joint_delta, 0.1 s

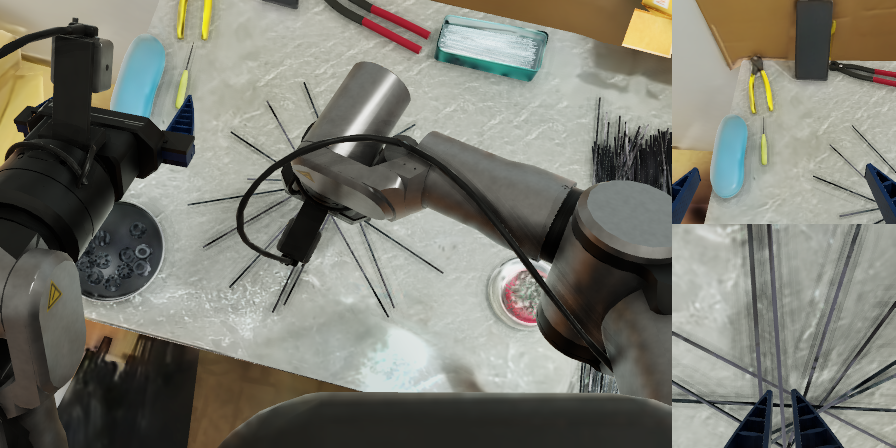R joints -68 -16 72 -58 116 -67 -7, 407 19 33, 5 10 -99, 41 90 11, 12. L joints -7 10 6 -138 -162 -80 -87, 445 210 263, 83 -14 -54, -18 -98 -1, 101. Camera 149 7 860, 26 -1 -96, 1 -100 1

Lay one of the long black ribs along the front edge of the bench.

R506521503541500514481488
